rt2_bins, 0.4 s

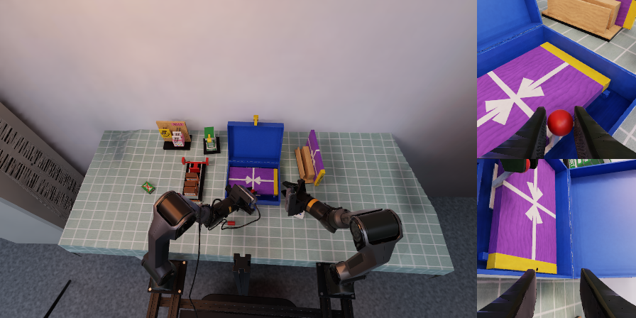R 301 -130 103, 70 58 -42, 53 -3 85, 32. L 299 -2 65, 60 -66 -44, -73 -68 3, 19. Camera -126 20 1053, 50 3 -86, 2 -100 -2

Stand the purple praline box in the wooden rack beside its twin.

0 128 128 128 128 128 128 175 140 127 150 129 153 128 242
